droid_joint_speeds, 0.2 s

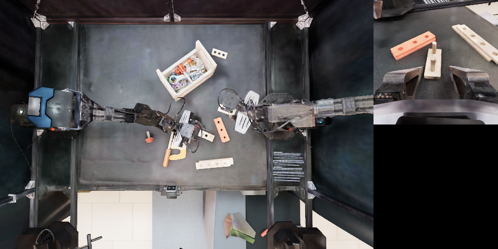R joints 5 -32 62 -12 42 35, 12 -248 76, 12 33 -94, -92 39 2, 26. L joints -2 35 15 38 -25 -28, -80 -124 13, -29 -82 -50, -94 33 1, 46. Camera -65 -60 817, 4 0 -100, 0 -100 0

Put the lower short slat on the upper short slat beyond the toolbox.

[-0.86, -0.20, 0.17, 0.46, -0.18, -1.22, 0.77, 0.02, -0.21, 0.14, 0.15, 0.01, -0.11, 0.25]
